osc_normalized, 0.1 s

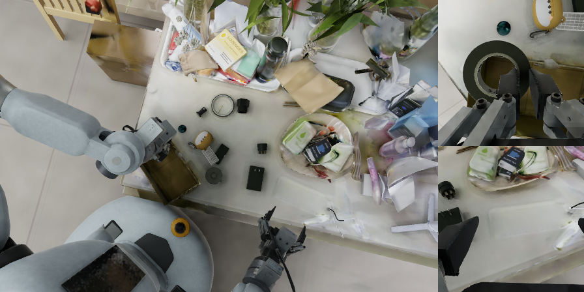R 412 -216 140, 79 12 -59, 16 -99 2, 98. L 319 191 141, 28 -1 -96, -6 -100 -1, 14. Camera 324 -27 1220, 9 9 -99, 69 -73 -1

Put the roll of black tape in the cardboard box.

[0.000, 0.000, 0.000, 0.000, 0.000, 0.000, -1.00, -0.021, 0.014, -0.079, -0.003, -0.013, -0.008, 1.00]
